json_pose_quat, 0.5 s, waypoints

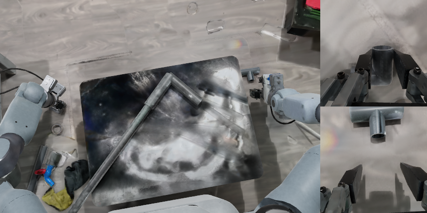R 449 -496 54, 41 -1 -91, -4 -100 0, 55. L 536 365 20, 11 -8 -99, -63 -78 -1, 27. Camera 145 -13 1381, 22 -4 -97, -17 -99 0
{"right": {"position": [0.449, -0.496, 0.054], "rotation": [0.003, 0.978, -0.018, 0.209], "gripper": 0.055}, "left": {"position": [0.536, 0.365, 0.020], "rotation": [0.020, 0.940, -0.334, 0.066], "gripper": 0.027}}

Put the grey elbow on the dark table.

{"right": {"gripper": 0.056}, "left": {"position": [0.523, 0.360, 0.050], "rotation": [0.025, 0.945, -0.318, 0.076], "gripper": 0.000}}
